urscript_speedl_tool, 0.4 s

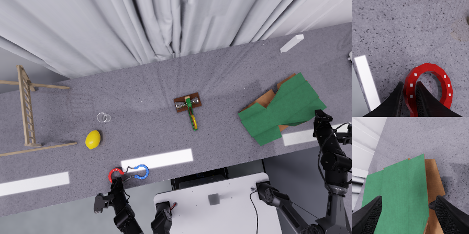R 627 714 51, 26 58 77, 43 65 -63, 71. L -309 831 -266, -49 81 33, 22 -26 94, 16. Camera 867, 0 100 8, 100 0 0

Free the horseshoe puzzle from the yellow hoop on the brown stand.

speedl(in_tool([0.000, 0.000, 0.000, 0.00, 0.00, 0.00]), a=5) # right
rq_move(71) # right
speedl(in_tool([0.107, -0.058, 0.048, 0.10, 0.05, -0.16]), a=5) # left
rq_move(255) # left
